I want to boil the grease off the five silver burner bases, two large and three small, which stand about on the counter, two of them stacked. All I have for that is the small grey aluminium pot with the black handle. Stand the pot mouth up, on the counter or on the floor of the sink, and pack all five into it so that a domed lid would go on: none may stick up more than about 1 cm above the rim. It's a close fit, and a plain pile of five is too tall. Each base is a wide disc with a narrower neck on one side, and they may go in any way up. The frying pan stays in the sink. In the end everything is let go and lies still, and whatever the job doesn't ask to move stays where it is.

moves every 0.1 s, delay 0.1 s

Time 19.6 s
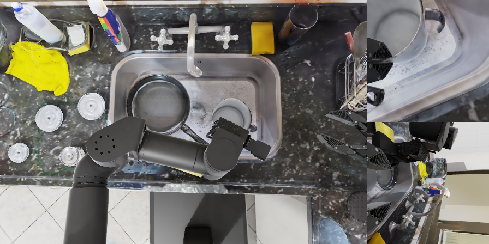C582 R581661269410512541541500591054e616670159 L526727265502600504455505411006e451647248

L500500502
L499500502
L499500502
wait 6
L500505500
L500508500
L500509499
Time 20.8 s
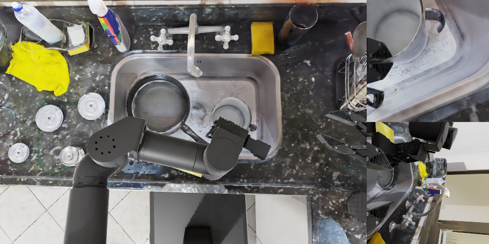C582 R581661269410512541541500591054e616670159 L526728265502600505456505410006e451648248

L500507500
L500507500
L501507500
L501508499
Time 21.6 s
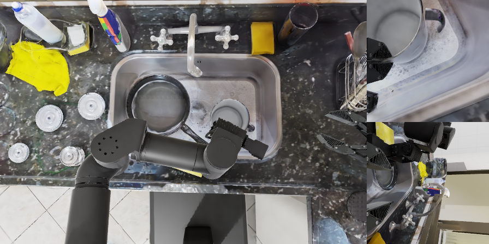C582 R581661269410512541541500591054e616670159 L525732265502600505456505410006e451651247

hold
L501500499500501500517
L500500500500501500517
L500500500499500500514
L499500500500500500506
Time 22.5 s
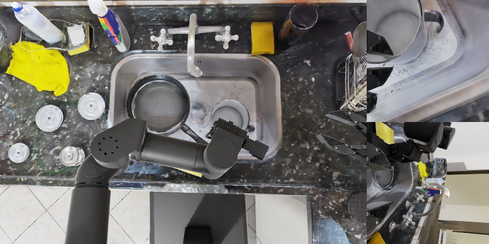C582 R581661269410512541541500591054e616670159 L526732265502600505455505411022e451649248

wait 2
L499479500501499503500
L497457501503498506500
L492457504502495498500
L481469506499491490500
L472478507496487487500
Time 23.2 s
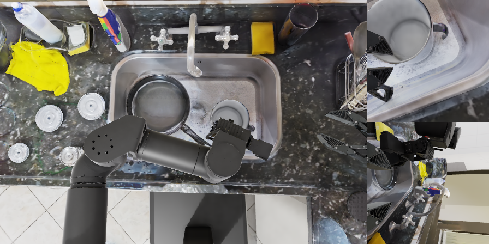C582 R581661269410512541541500591054e616670159 L520718267503600506464507407022e446644249

L476479504495488486500
L476479503495488485500
L475479504496487485500
L475480504495487485500
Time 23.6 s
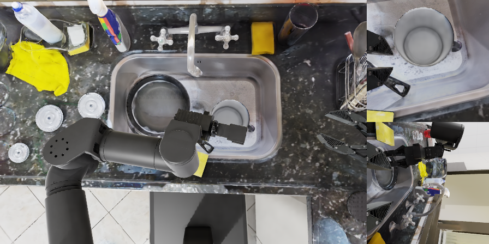C582 R581661269410512541541500591054e616670159 L510709269523597503482507402022e426649244

L475480505495487486500
L473482505497486488500
L472483504497486489500
L470486504497486491500
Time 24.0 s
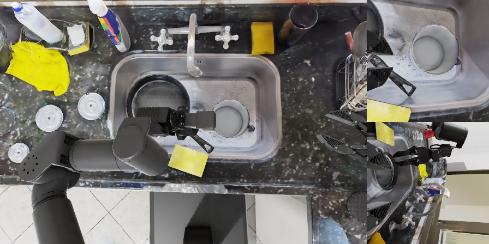C582 R581661269410512541541500591054e616670159 L498701271539592504503503400022e411655236

L469488505498485494500
L468490505498484497500
L466489507499482499500e467456494
L460486508499479501500e469455492
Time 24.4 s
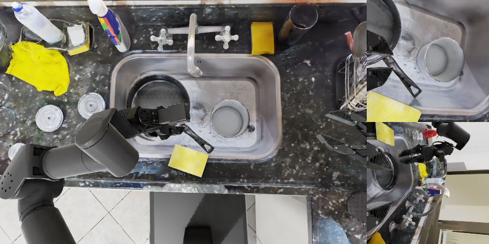C582 R581661269410512541541500591054e616670159 L488700272543590507519499402022e400652229

L453484509499476502500e469458488
L450483509499475502500e471464485
L448484510499475503500e474471483
L449488510499476503500e478475482
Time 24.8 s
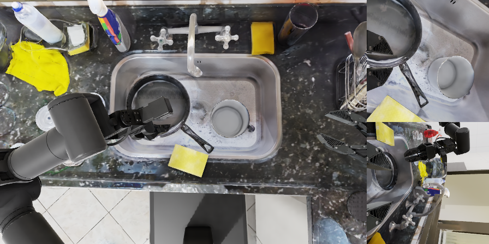C582 R581661269410512541541500591054e616670159 L473697274537591516543498410022e392642226

L456492509498479503500
L462497507498483503500
L465498506497485503500
L464499506497484503500e488480487
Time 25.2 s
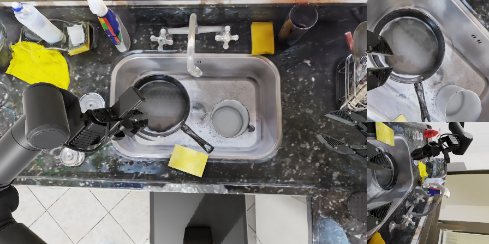C582 R581661269410512541541500591054e616670159 L456694276528594522566498425022e385634219

L465500506497484503500e490480487
L463501505496485504500
L464502505496485503500
L465502506496485503500
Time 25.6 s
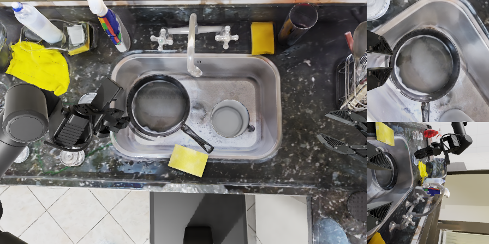C582 R581661269410512541541500591054e616670159 L441695278518596522581498441022e381628215

L464503505495486503500
L465504505495486503500
L464504504494486503500
L479503503497492502500
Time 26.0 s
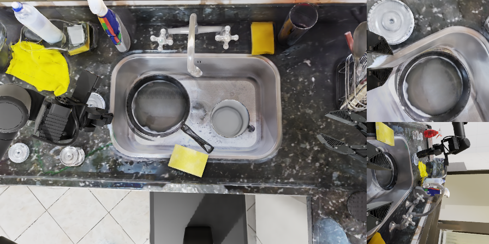C582 R581661269410512541541500591054e616670159 L427696280510598517591498458022e380626213

L482503503497493502500
L480503502496491502500e500491500
L478503503497491502500e500491499
L488500503499495501500
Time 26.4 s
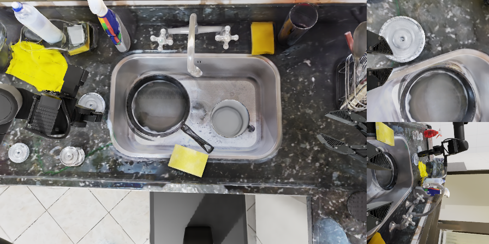C582 R581661269410512541541500591054e616670159 L419697281506599514595499468022e380625213

L490501502499496500500
L489501502498495500500
L489501501498495501500
L491502501499497501500
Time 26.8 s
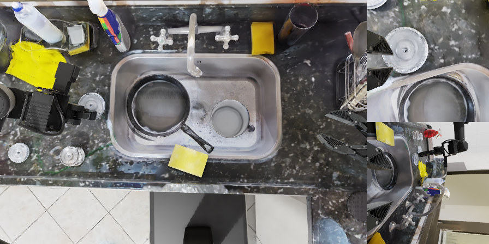C582 R581661269410512541541500591054e616670159 L415697281504599512597499474022e380624213

L494502501499497500500
L493501501499497501500
L493501501498497501500e501493502
L494501502499497500500e501492502
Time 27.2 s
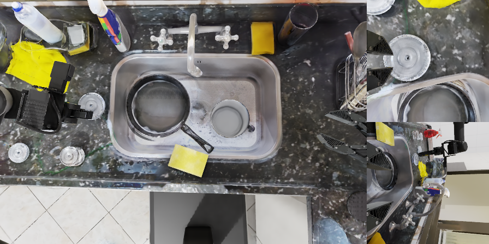C582 R581661269410512541541500591054e616670159 L412698281503599510598499478022e380623213

L495500502
L498500501
hold
hold
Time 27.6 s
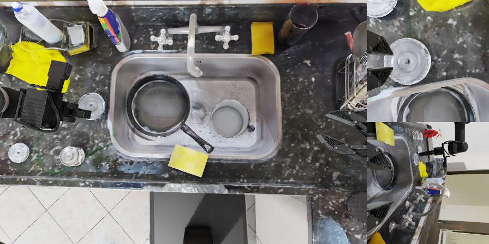C582 R581661269410512541541500591054e616670159 L411698281502599510598500480022e381621214

hold
L501501504500500500540
L501502507500500500540
L502503509500500500540
L502504509499500500540
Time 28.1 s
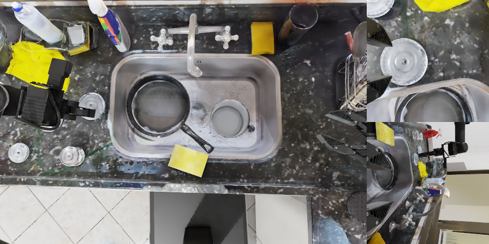C582 R581661269410512541541500591054e616670159 L411699284502599510598500480061e382622215

L503505509499500500540
L502507509500500500534
L502509509500500500520
L502511508500500500509e505497508
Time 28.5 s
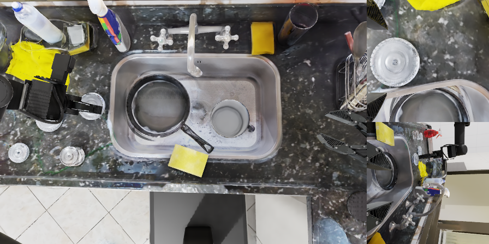C582 R581661269410512541541500591054e616670159 L411701288502600510598500480106e384622219

L503513506e504496506
L500511503
L501510502
L501510501
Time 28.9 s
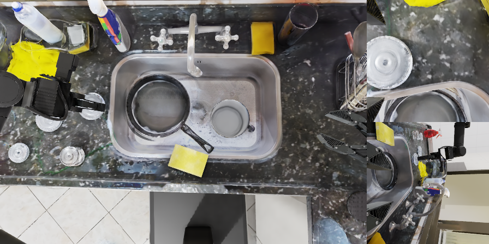C582 R581661269410512541541500591054e616670159 L412706290502599510598500480108e385622220

L501509500
L501507500
L502507500
L501507500
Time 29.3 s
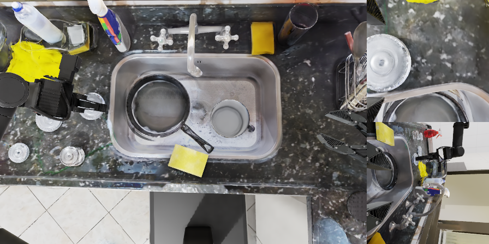C582 R581661269410512541541500591054e616670159 L412709290502599510598500480108e385623221

L501506500e501495501
L502503500e501494501
hold
hold
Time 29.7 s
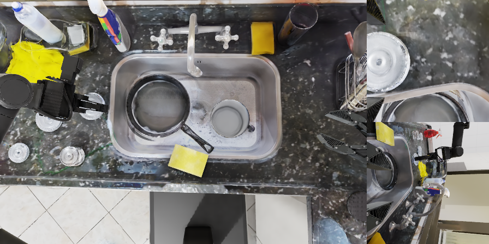C582 R581661269410512541541500591054e616670159 L412710290502599510598500480108e385622221

hold
R500500500500500500532 L501500500500500500460
R500500500500500500532 L501499499500501500460
R500500500500500500523 L500499499500501500460
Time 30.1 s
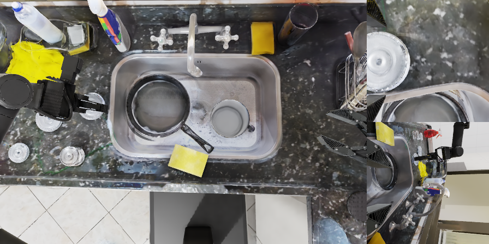C582 R581661269410512541541500591077e616670159 L412710290502599510598500480094e385622221

R500500500500500500508 L500500499500500500460
L500500499500500500460
L500500500500500500460
L502485500500500499490
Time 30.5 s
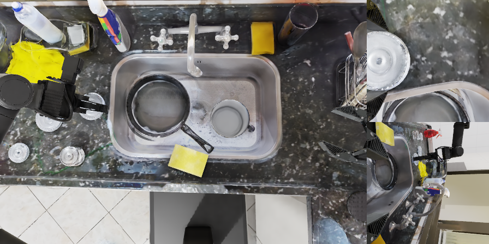C582 R581661269410512541541500591085e616670159 L412710289502599510598500479094e385621221

L505471499500500498490
L505467501500499497490
L514475499500499493490
L523482497499498489490
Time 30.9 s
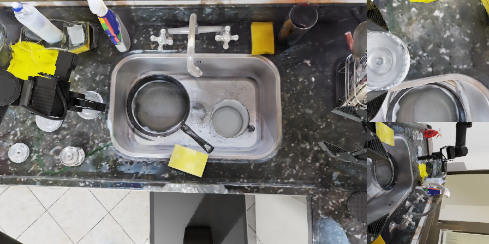C582 R581661269410512541541500591085e616670159 L416700289508599509598494480094e385618220

R489503500501498502500 L530486494499498486490
R477506501501495504500 L531489494499498486490
R471508501501494505500 L533491494499499485490e497498495
R471508501501494505500 L534491494499499485490
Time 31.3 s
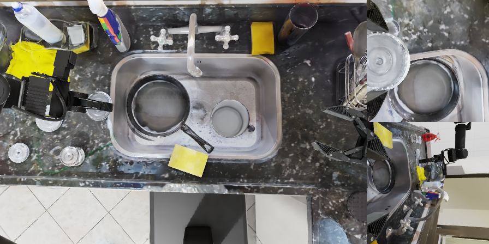C582 R574663269407509536537500593085e615672161 L430695286529595507594472483094e384618218

R471508501501494505500 L530491494499498486490
R470510501500494506500 L532491493498498485490
R500500500500500500500 L500500500500500500490
R500500500500500500500 L500500500500500500490
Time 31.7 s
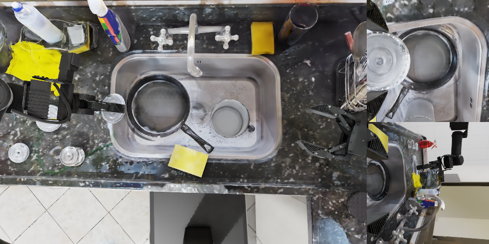C582 R568665269406506532532502595085e614674163 L438693284541591506590460485094e382619216

R499496501 L507497500500499497490
R493503500 L505498499
hold
hold
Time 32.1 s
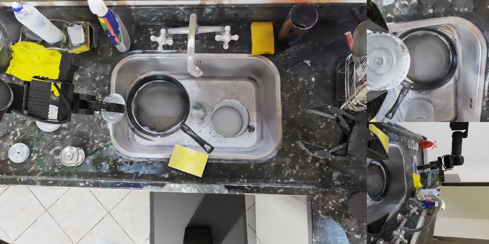C582 R568664269405506532532499595085e615673163 L440692284543590507590458485094e382619216

hold
R488494497499499498500 L514494496499500492490
R477488493498498496500 L528489492498499485490
R470487491499496496500 L533488490498498483490
R469491492499495497500 L533488490498498483490
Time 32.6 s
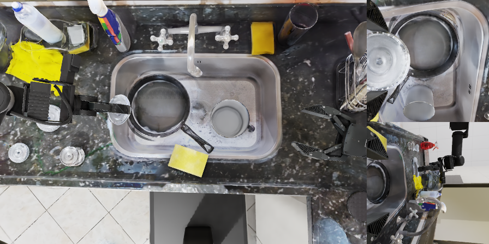C582 R560661268405509530530500595085e616672163 L449688282558581506581443488094e381621214

R467496493500495499500 L532487490498498483490
R466499495501495501500 L532487490498499483490
R466503496500494502500 L532487489499499483490
R466505496500494503500 L533488490498498484490
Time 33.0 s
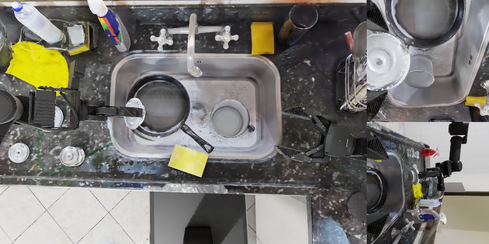C582 R547660266403509523523500597085e616672165 L462682278576564506564424491094e379624211

R466506497501495503500 L532488489498498484490
R466506497501495503500 L533487489498499483490
R466505497501495503500 L532488489498499483490
R467505497501495503500 L532488489498499483490e499515496
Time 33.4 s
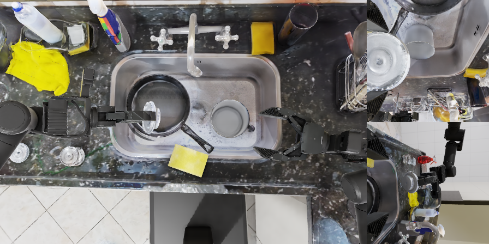C582 R534663265402505517517500599085e614676170 L476677274590544507544410495094e378628208

R467504498500494503500 L531488488498499483490e499516496
R466504499500494504500 L532489489498498483490
R469504501501494504500e484516517 L530490489498499485490
R474504501500495504500 L525491490498500488490
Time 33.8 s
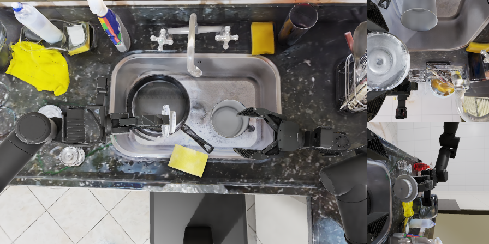C582 R521665265400501509509500600085e610680175 L489671270597521508521402498094e378632207

R480502502500496503500 L521493492499500490490
R489501501 L512496495499500494490
R491500501501498502500 L510497495499500495490
R490501501500498502500 L510495497499499494490
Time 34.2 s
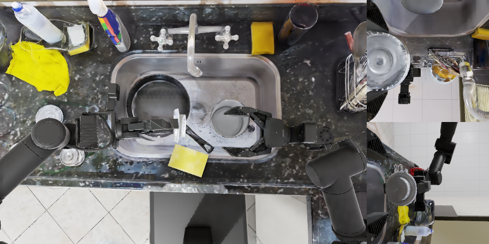C582 R515666265400497505505499600085e606683179 L494669269599511509511401499094e378635208

R489502501500498502500 L511496495499500495490
R492501501500498501500 L509497496500500496490
R493501501 L508497497500500496490
R494501501500499501500 L507498497499500496490
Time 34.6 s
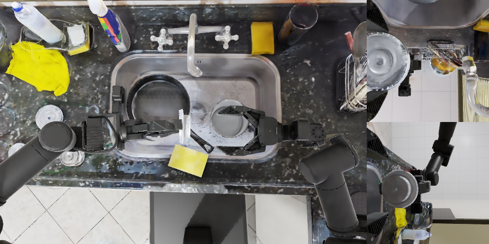C582 R511666265400496502502500600085e603685182 L498667267599504510504400499094e379636209

R494501501500498502500 L507498497499500496490
R494501501 L507498497500500497490
R495501501 L506499497
R497500500 L503500498
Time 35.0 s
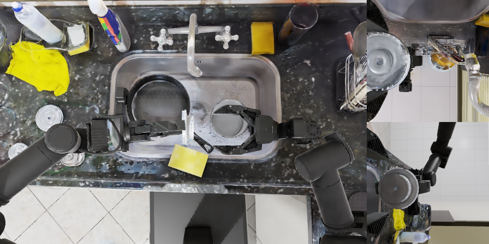C582 R509667266400494501501500600085e602686183 L500666267599501510501400500094e379637210

hold
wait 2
L511501497
L519501496
L519501494
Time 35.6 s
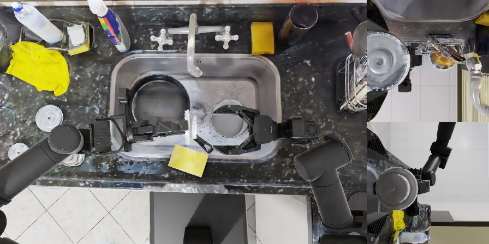C582 R509667266400494501501500600085e602686183 L504667266599500510500400499094e380638211

L515501497
L512501498
L511500497
L509500498
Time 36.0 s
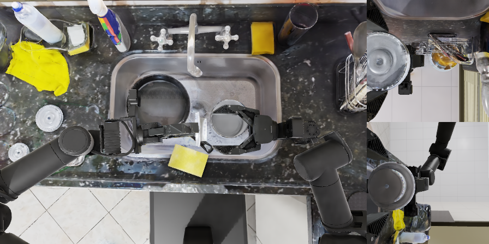C582 R509667266400494501501500600085e602686183 L509667265600500510500400499094e382639213

L507500498
L506501499
L507501499
L508500499
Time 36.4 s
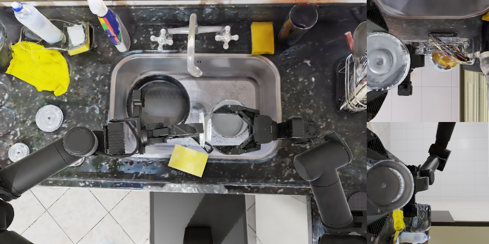C582 R509667266400494501501500600085e602686183 L512667265600500510500400499094e383640215

L506500499
L503500499
hold
hold
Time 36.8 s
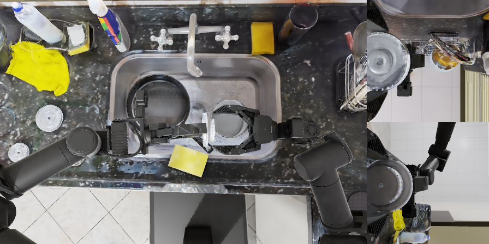C582 R509667266400494501501500600085e602686183 L513667265600500510500400500094e383640215

hold
R500500500500500500460
R500500500500500500460
R500500500500500500460
R500500501500500500460 L502500495
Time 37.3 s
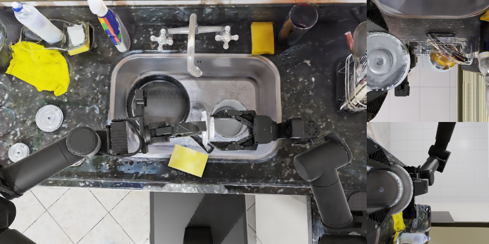C582 R509667265400494500500500600062e602686183 L513667266599500511500400500094e383640215

R500500501500500500460 L502500496
R501500501500500500460 L501500496
L502500496
L502500496
L501500496
L501500496
L501500496
L501500496
L502500496
L502500496
L501500496
L501500496
L501500496
L501500496
L501500496
R500500501500500500514 L501500496
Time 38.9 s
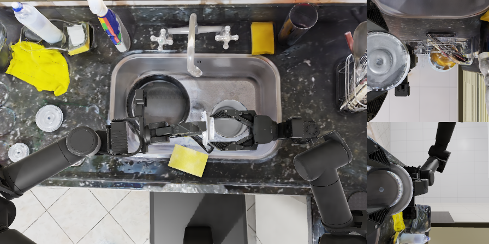C582 R509667265400494500500500600062e602686183 L513667266599500511500400500094e383640215

R500500501500500500511 L501500496
R501500501500501500509 L501500496
L500500500
hold
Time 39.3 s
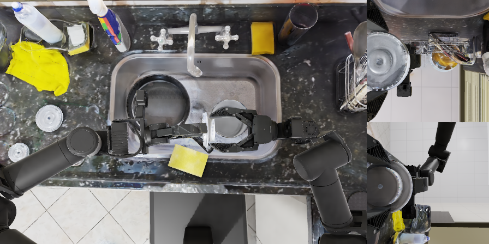C582 R508667265400494500500500600072e602686183 L514667265600500510500400500094e383640215

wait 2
L498500501
L495500500
L496500500
L498500501
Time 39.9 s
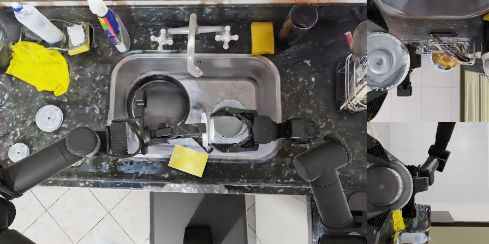C582 R509667266400494501501500600072e602686183 L513667265600500510500400500094e383640215

hold
hold
R500500500500500500460
R500500500500500500460
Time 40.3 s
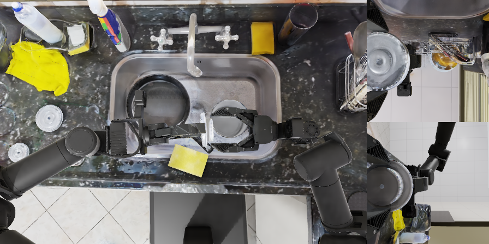C582 R509667265400494500500500600066e602686183 L512667266599500511500400500094e383640215

R499500501500500500460 L501499498
R499500501500500500460 L502499497
R499500501500500500460 L502499497
R499500500500500501460 L502499497
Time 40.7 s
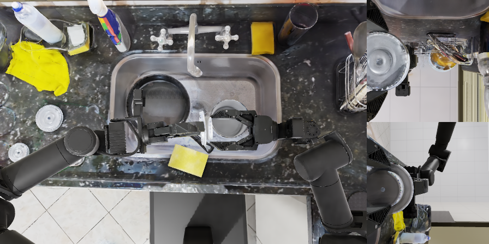C582 R509667265400494500500500600062e602686183 L512667266599500511500400500094e383640215

L502499497
L502499497
L502499497
L502499497
